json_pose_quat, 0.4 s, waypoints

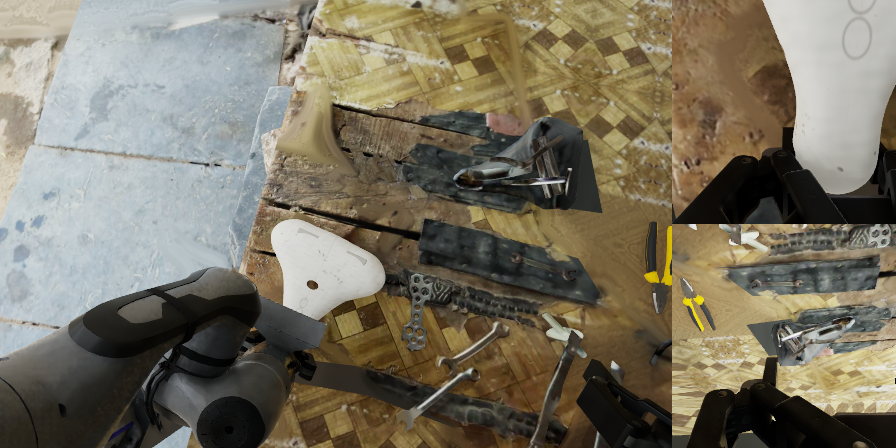R 348 -360 393, 48 0 -88, 0 100 -1, 89. L 240 17 15, 20 2 -98, -8 -100 -3, 50. Camera 310 -60 819, 22 8 -97, 32 -95 0
{"right": {"position": [0.348, -0.360, 0.393], "rotation": [0.247, -0.001, 0.969, -0.002], "gripper": 0.089}, "left": {"position": [0.240, 0.017, 0.015], "rotation": [0.013, -0.994, 0.040, -0.102], "gripper": 0.050}}

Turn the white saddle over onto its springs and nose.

{"left": {"position": [0.239, 0.017, 0.009], "rotation": [0.013, -0.994, 0.039, -0.101], "gripper": 0.010}}
